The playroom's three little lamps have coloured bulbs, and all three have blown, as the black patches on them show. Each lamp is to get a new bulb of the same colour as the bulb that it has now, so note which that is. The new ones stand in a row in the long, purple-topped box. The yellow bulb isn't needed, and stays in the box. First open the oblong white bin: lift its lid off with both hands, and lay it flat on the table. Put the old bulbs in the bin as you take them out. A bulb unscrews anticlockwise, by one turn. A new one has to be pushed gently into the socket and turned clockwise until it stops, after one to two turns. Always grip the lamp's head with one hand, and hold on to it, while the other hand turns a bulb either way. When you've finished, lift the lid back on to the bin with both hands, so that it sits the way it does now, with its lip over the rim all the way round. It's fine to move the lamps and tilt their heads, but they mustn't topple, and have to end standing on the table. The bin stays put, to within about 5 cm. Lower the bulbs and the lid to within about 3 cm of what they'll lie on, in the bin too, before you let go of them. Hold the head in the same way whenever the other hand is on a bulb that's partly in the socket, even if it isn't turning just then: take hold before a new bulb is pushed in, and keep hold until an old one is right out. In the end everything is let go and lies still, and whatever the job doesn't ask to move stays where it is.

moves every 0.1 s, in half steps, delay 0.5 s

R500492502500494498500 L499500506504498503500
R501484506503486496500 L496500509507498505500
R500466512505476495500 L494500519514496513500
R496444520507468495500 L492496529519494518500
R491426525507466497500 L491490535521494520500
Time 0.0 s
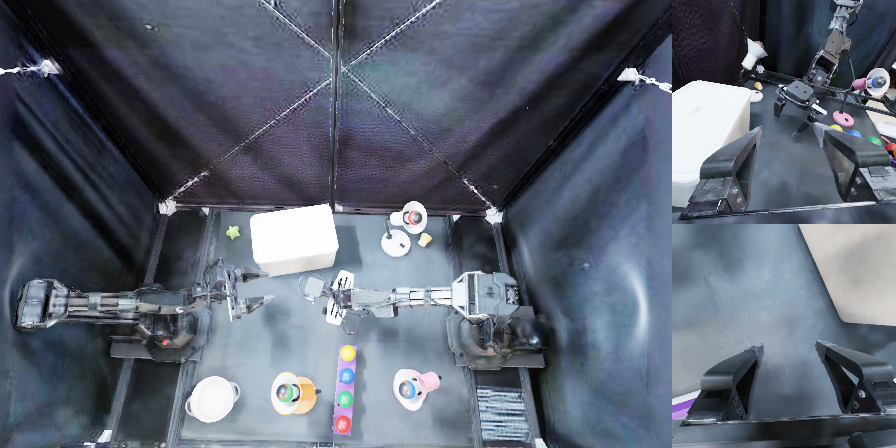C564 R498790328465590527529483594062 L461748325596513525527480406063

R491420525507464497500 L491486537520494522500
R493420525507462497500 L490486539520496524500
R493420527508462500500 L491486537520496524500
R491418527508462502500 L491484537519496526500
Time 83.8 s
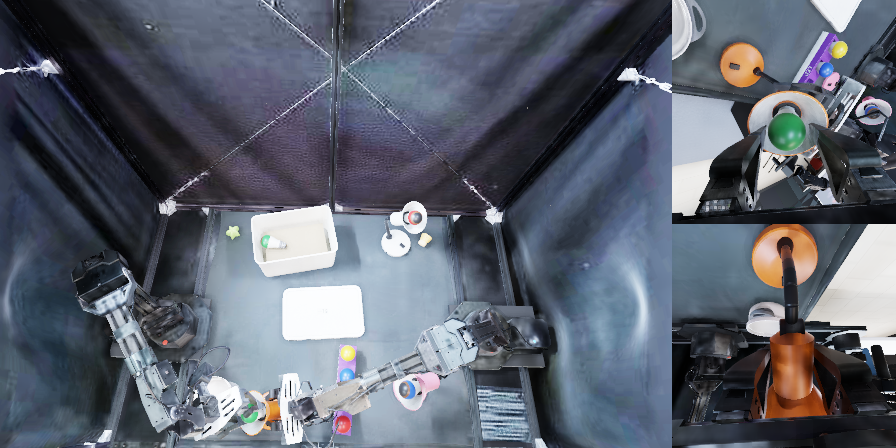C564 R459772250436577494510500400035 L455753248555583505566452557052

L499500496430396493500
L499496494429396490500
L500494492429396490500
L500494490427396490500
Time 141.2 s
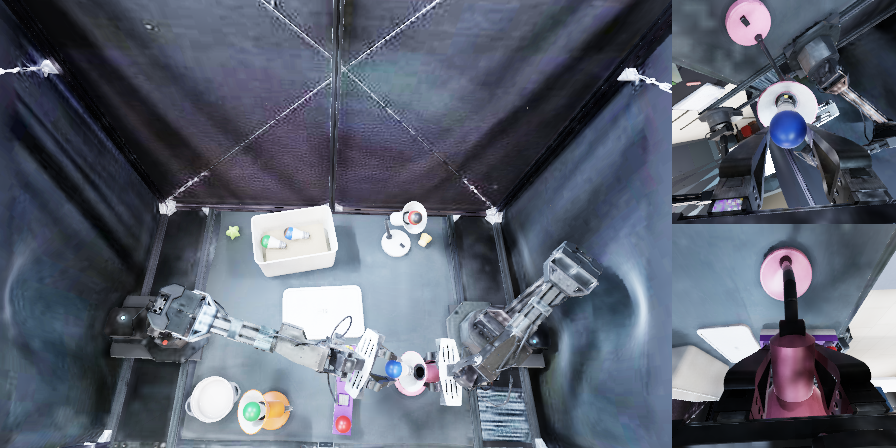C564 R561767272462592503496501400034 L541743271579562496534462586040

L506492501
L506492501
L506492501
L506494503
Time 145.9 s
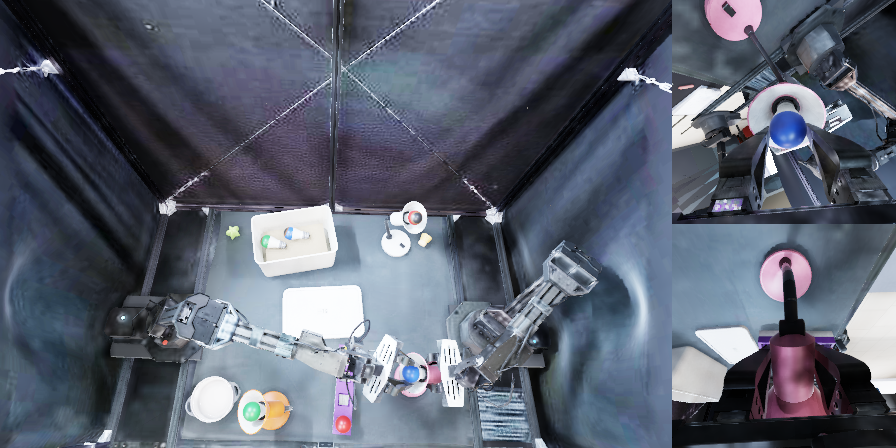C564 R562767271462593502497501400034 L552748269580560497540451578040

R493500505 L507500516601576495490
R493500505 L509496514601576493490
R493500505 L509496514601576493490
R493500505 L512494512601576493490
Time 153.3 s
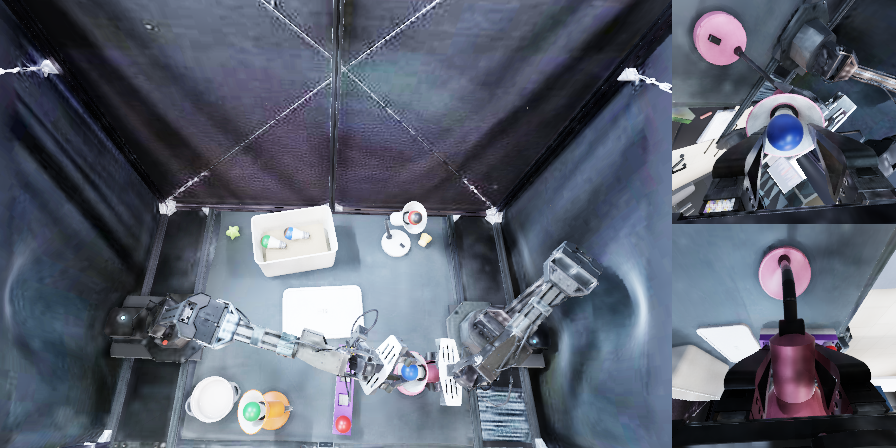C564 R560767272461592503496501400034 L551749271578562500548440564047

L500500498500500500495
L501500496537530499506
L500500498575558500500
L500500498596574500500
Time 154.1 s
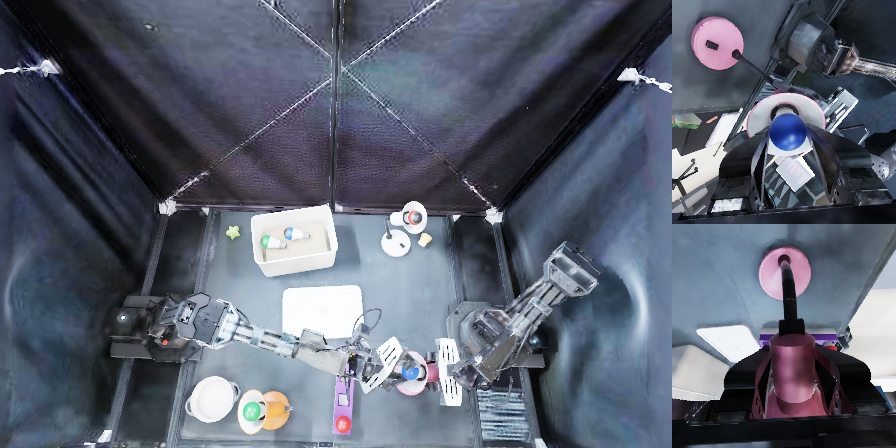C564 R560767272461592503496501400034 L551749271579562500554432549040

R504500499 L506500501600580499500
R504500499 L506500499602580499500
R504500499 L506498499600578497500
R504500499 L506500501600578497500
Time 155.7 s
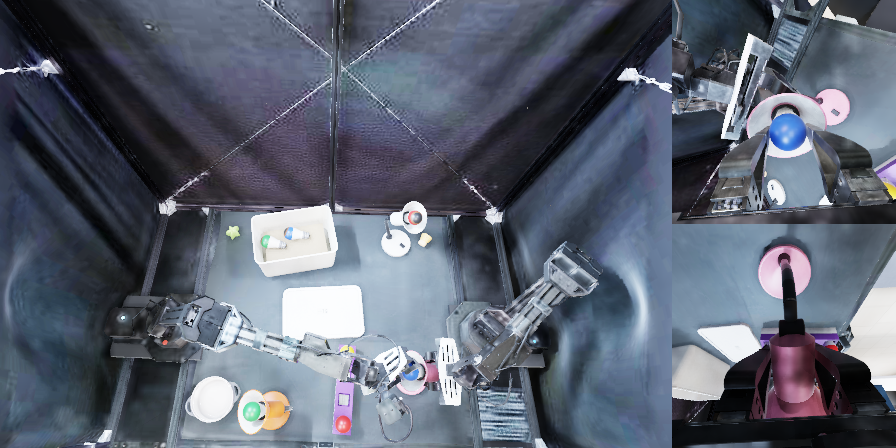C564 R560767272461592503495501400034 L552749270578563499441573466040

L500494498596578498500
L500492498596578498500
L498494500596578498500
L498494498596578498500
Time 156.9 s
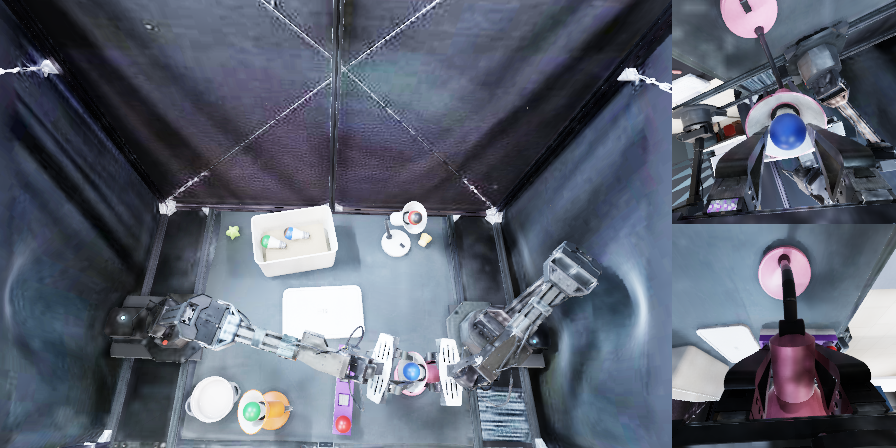C564 R561767272461592503496501400034 L552750271578562499523471593048

hold
hold
hold
hold
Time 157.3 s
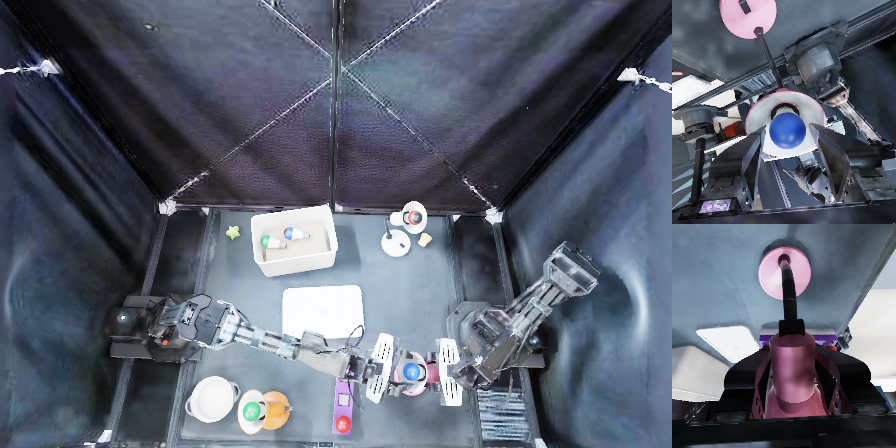C564 R561767272461592503496501400034 L552749271578562500524471593052

hold
L500500498465474499500
L502500498433448499500
L501500496414434500500
L501500496411430499500
L503498494409430499500
L503498493409430499500
L505502495409428499500
L505510493406428500500
L505512493408430500500
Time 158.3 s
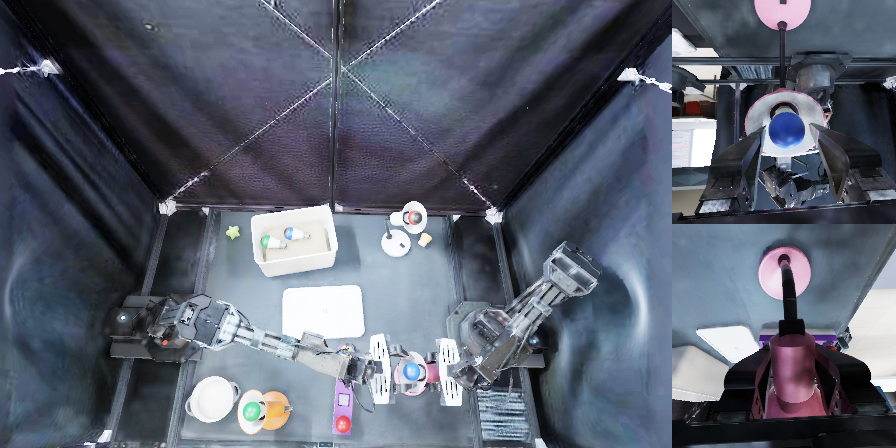C564 R561767272461592503496501400034 L552749271578562500492511599052

L506516491406430500500
L505518487441458501495
L504516480473484501495
L505514476490498500492
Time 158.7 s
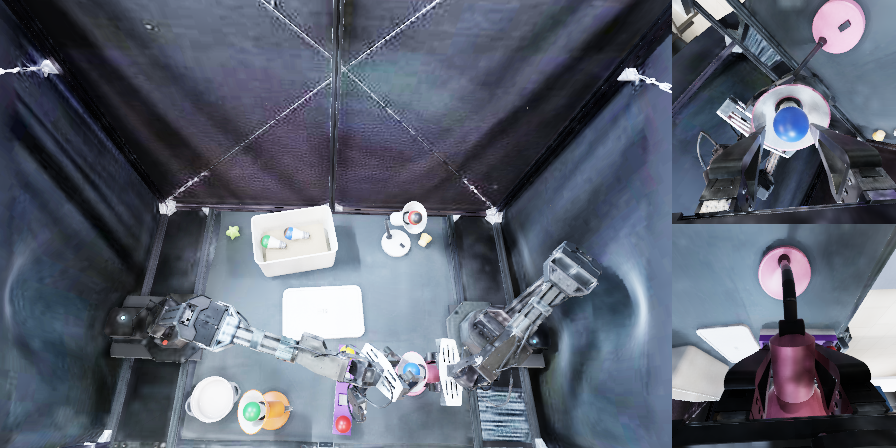C564 R561767272461592503496501400034 L552747270579561500453562563052

L505514476492500498492
L505512476494502499492
L505512476494502499492
L505510476494502499492
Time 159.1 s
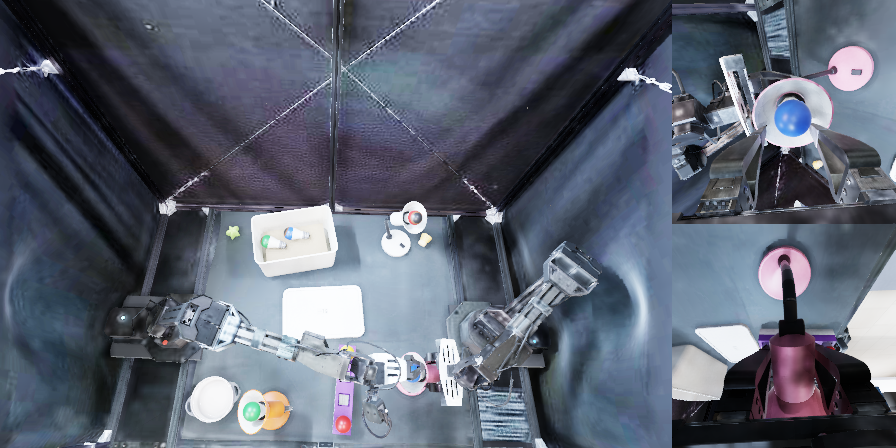C564 R561767272461592503497502400034 L552747272580561502440579511050

R495500503 L505510476494502499492
R497502504 L505510476494502499492
R497502504 L505510476494502499495
R495500503 L505510476494502499495
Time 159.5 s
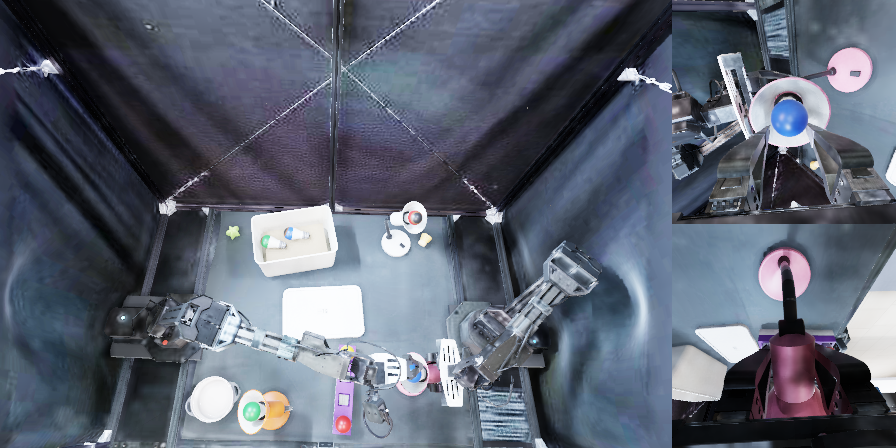C564 R561767271462592502497501400034 L552747272579561502439579510041

R495500503 L505510476529528499506
R497502504 L505510476565554500500
R497502504 L505514476584570500500
R496500501 L502516478587572501500
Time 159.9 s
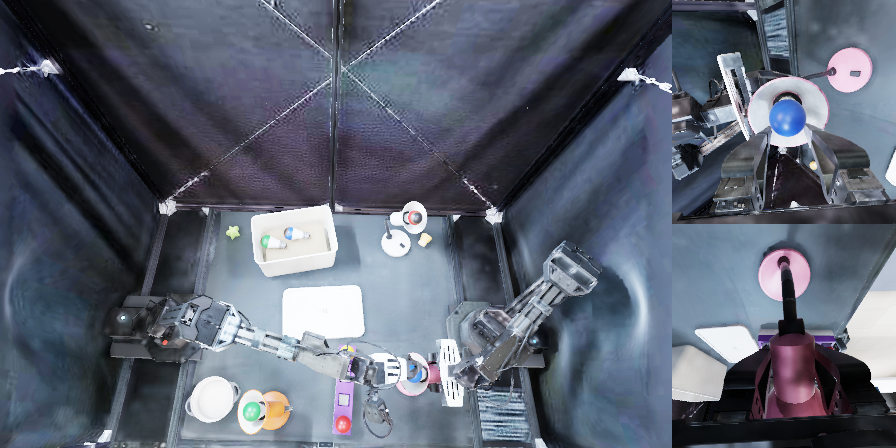C564 R561767271462592502497501400034 L552747272579561502439579509037

L498518477587572503500
L496520479589570505506
L496522479589568505500
L496526481589568505506
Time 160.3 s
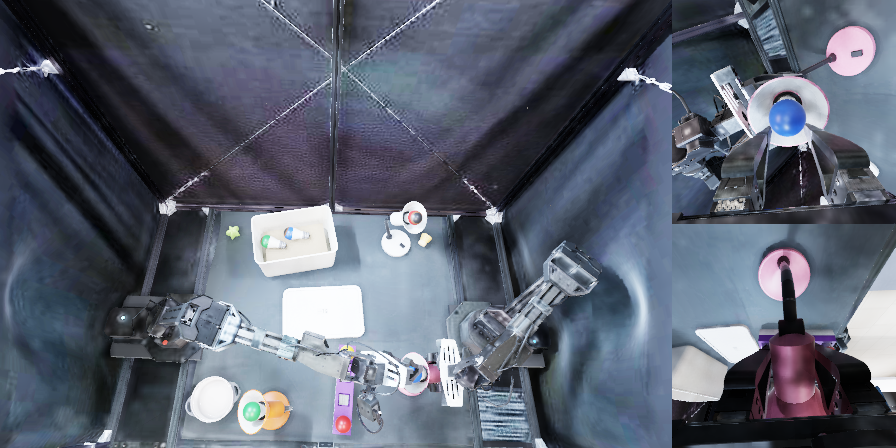C564 R561767271461592502497501400034 L553747273580560502445572543036

L493528482591570505500
R505500497 L494532489592568508506
R505500497 L493530493558542507523
L496532499521516508524
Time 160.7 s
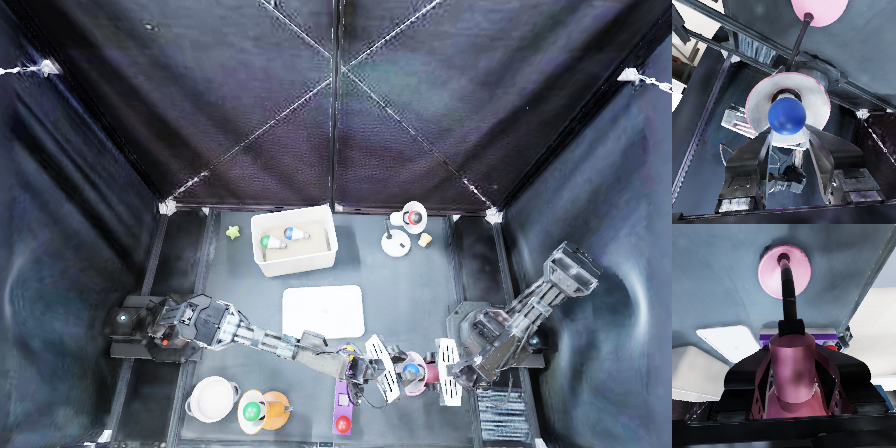C564 R560767272461592503495501400034 L553745272581558501478529593032

R503500496 L498528502503502507514
L502522502
L502522502
L502522502
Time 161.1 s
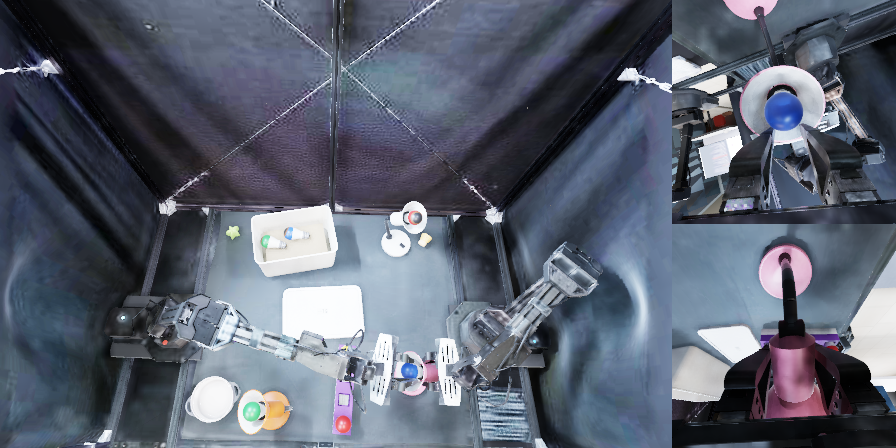C564 R560767272461592503495501400034 L553745270581558500520473594033

L502518502
L501518504
L502514502
L502508502
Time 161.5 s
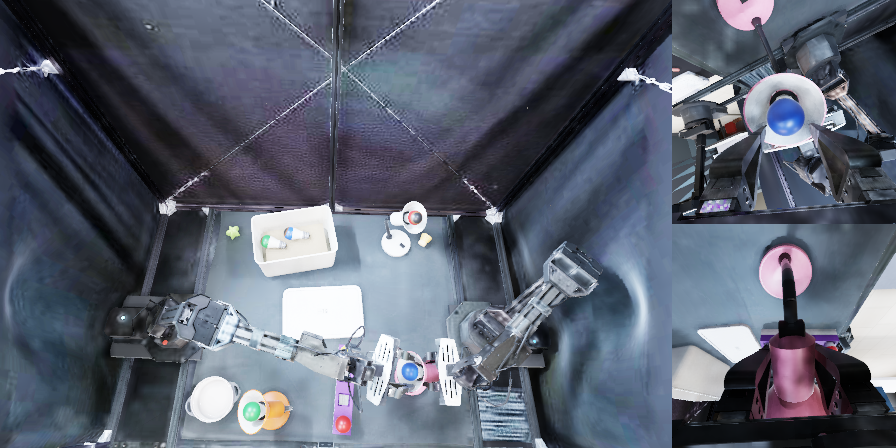C564 R560767272462592503495502400034 L552746269580560499524469592052

L502504502
hold
hold
hold
hold
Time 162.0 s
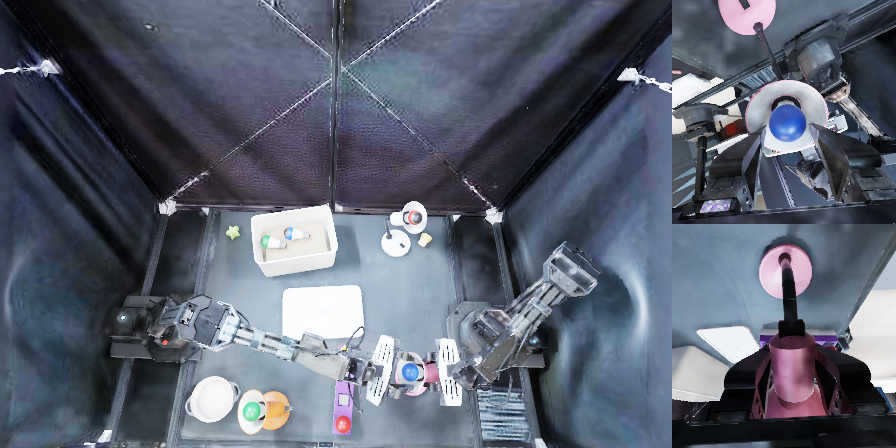C564 R561767272462592503496502400034 L552749269580561499524469592052

L498496500
L496494501
L490492500
L486486499
R500500500498500498529 L482474500
R500500500498500498529 L480462500
R500500502500502500524 L482462499
R504488501500502500507 L478462496
R510478500 L473460495
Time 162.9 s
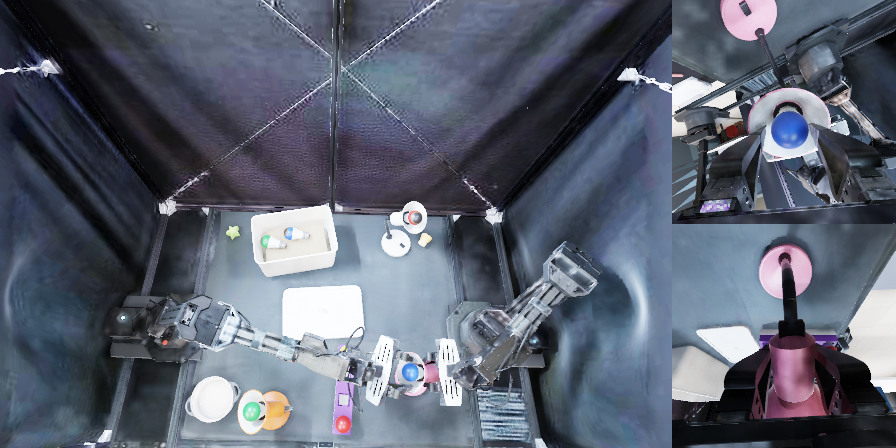C564 R561767272462592503496501400034 L552751270578562500525469592052

R509480498 L477464491
R505488497 L488470489
R503496496 L491478492
R501498496 L493480493
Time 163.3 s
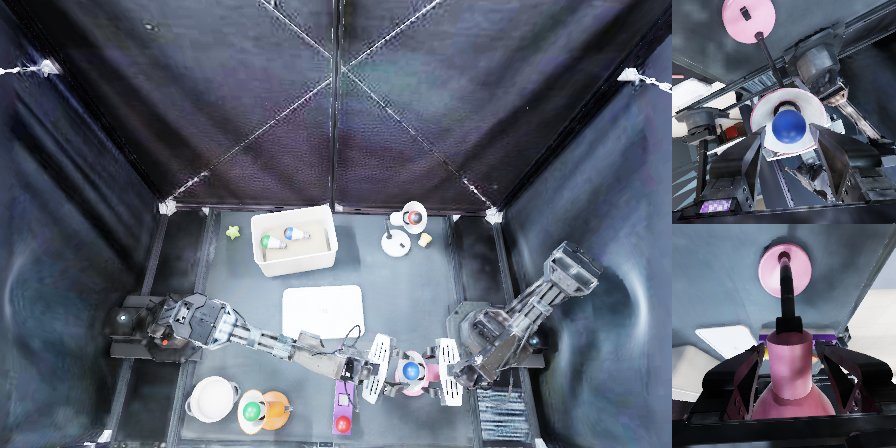C564 R561767272461592502496501400060 L549749271578562500524469592052

R501498496 L493480493
R501498496 L495478493
L495484495
L497490495
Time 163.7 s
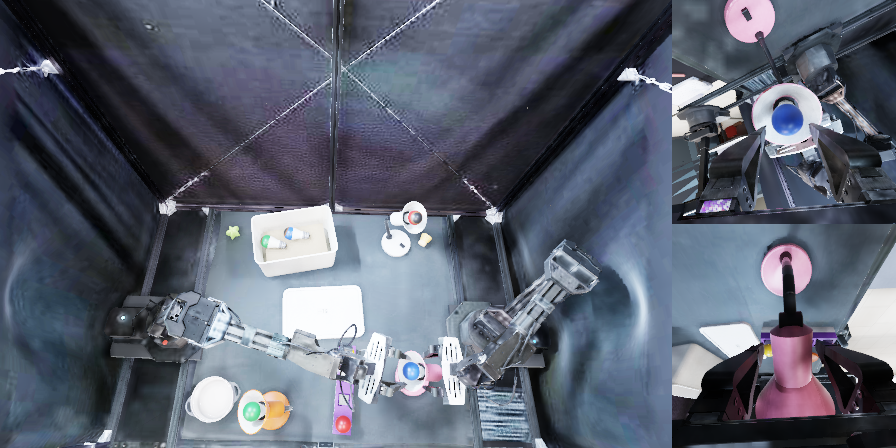C564 R562764272461592503496501400061 L547747271578562500524469592052

L498496498
hold
hold
hold
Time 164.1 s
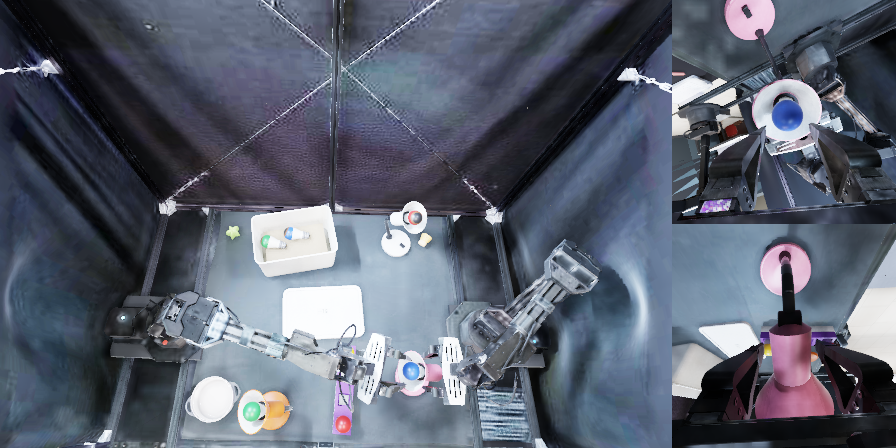C564 R561764272461592502496501400061 L547745270579561500524469592052

R513476498 L491492502
R523450498 L483486503
R528432503498504500500 L481482504
R527430509494510499500 L478484506502498500500
R522440525491520496500 L481488513
R518446534487530495500 L484490517504496503500
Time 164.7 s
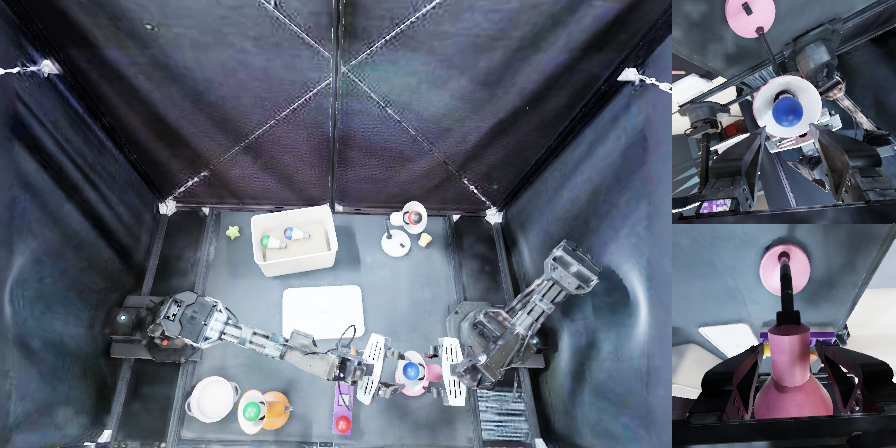C564 R562764272461592503496501400061 L546744270579561500524469592052

R514452543483540495500 L487494524503494505500
R513456547481544494500 L490496531503494505500
R511458547483544495500 L493498535503492505500
R514458545483544495500 L496498540503492505500
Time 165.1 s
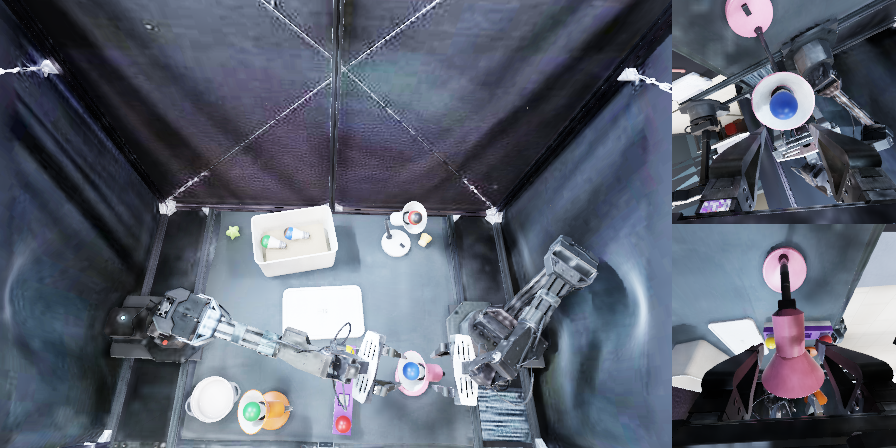C564 R566753272462593503492499400061 L543741271580560500524469592052

R513458547483544495500 L497500544506490503500
R513458547483544493500 L496498544506490503500
R511458547483544493500 L496498544505492505500
R511460547483544493500 L494500544503492505500
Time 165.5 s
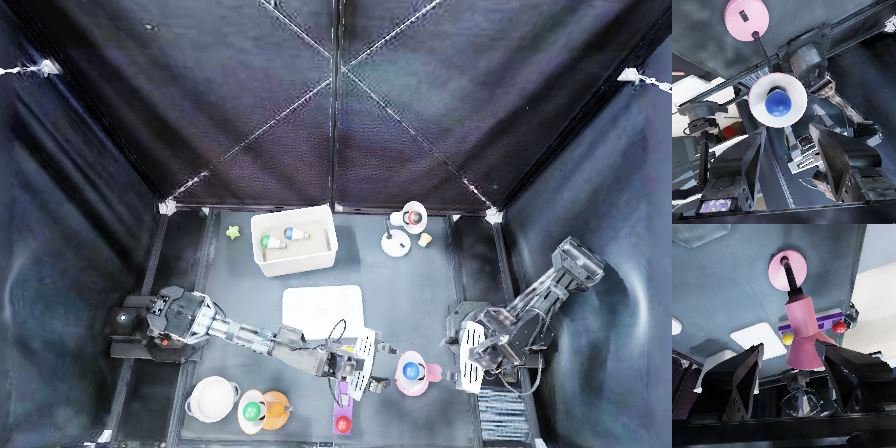C564 R569745279466594502469491405061 L540739273579562503522468592052

R509462549483546495500 L495500546503490505500
R509464551485546493500 L496502544505492505500
R506468552485546493500 L496502542505492505500
R504472554485544493500 L496502542506492503500
